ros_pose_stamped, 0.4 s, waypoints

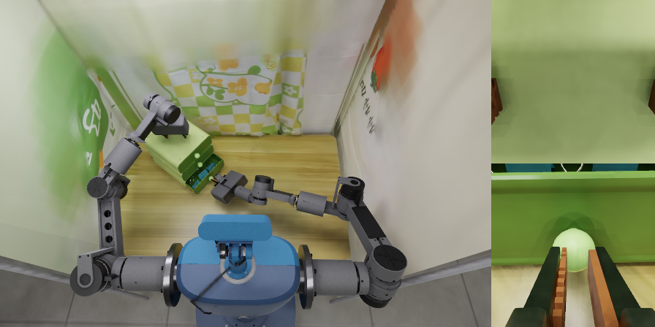R 437 135 52, 53 67 -52, 78 -62 0, 9. L 547 280 235, 21 0 -98, 1 -100 0, 68. Camera -116 -37 1232, 47 3 -88, 2 -100 -2
right_pose: {position: {x: 0.4367, y: 0.1346, z: 0.0520}, orientation: {x: -0.787, y: -0.378, z: -0.439, w: 0.213}}
right_gripper: {position: 0.0094}
left_pose: {position: {x: 0.5471, y: 0.2801, z: 0.2355}, orientation: {x: 0.994, y: 0.004, z: 0.105, w: 0.002}}
left_gripper: {position: 0.0680}

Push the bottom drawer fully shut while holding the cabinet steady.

right_pose: {position: {x: 0.4681, y: 0.1708, z: 0.0515}, orientation: {x: -0.758, y: -0.399, z: -0.456, w: 0.242}}
right_gripper: {position: 0.0084}
left_pose: {position: {x: 0.5472, y: 0.2802, z: 0.2355}, orientation: {x: 0.994, y: 0.004, z: 0.106, w: 0.002}}
